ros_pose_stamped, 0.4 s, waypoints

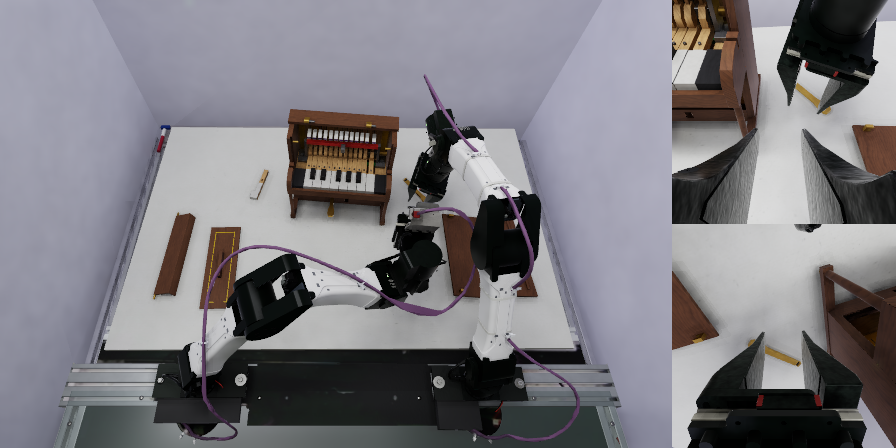R 440 -200 103, 23 12 -96, 31 93 19, 35. L 337 -159 180, 100 -8 -3, -8 -100 0, 30. Camera -159 19 971, 51 -1 -86, 1 -100 1
right_pose: {position: {x: 0.4398, y: -0.2001, z: 0.1033}, orientation: {x: 0.166, y: 0.977, z: 0.078, w: 0.107}}
right_gripper: {position: 0.0351}
left_pose: {position: {x: 0.3365, y: -0.1586, z: 0.1798}, orientation: {x: 0.717, y: -0.030, z: 0.696, w: 0.030}}
left_gripper: {position: 0.0298}

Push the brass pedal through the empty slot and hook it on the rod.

right_pose: {position: {x: 0.4849, y: -0.2097, z: 0.0833}, orientation: {x: -0.025, y: 0.981, z: 0.076, w: 0.178}}
right_gripper: {position: 0.0356}
left_pose: {position: {x: 0.3365, y: -0.1586, z: 0.1818}, orientation: {x: 0.719, y: -0.032, z: 0.694, w: 0.026}}
left_gripper: {position: 0.0304}
